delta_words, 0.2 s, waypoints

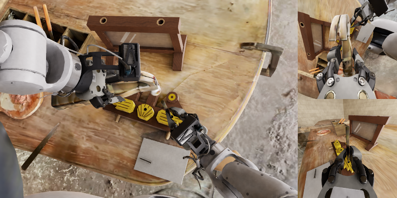R -115 737 227, -66 -3 75, 75 2 66, 8. L -201 565 232, 33 94 12, 5 11 -99, 32. Camera 851, -21 92 33, 97 23 0

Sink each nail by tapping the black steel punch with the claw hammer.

R up 18 away 2 tipaway 1 cw 1 close 8 L left 21 up 9 away 19 tipright 1 close 32
